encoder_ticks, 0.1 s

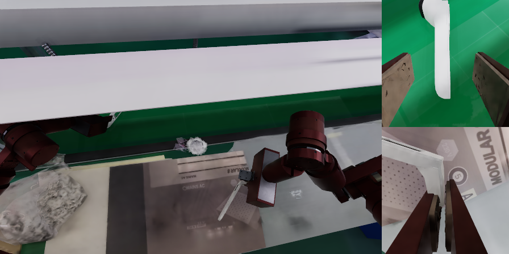R joints 155 -69 -126 -119 55 132 0, 325 -262 67, 0 -1 -100, 88 -47 0, 2. L joints 31 81 -44 -86 -25 66 -12, 645 199 54, 52 -37 -77, -58 -82 0, 45. Base. Head -10 64. Camera 273 -14 655, 42 -15 -89, -17 -98 8
3811,1264,610,691,2678,3555,2050,2,2399,2968,1552,1073,1769,2798,1912,45,0,0,2048,1933,2776

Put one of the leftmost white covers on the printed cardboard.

3810,1265,604,695,2677,3545,2046,0,2399,2968,1552,1073,1769,2798,1912,45,0,0,2048,1933,2776
